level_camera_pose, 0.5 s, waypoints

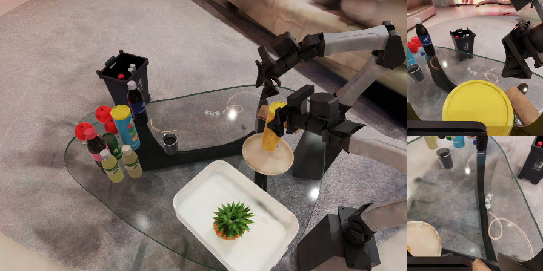R 231 707 785, -70 71 -8, -10 0 99, 72. L 252 677 595, -58 40 72, 78 0 63, 63. Camera 869, 0 78 62, 100 0 0
R558677446430571492490500599072 L563669399442540572578500563063

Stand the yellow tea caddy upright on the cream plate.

R558677446430571492490500599074 L565678396438536570575500566056
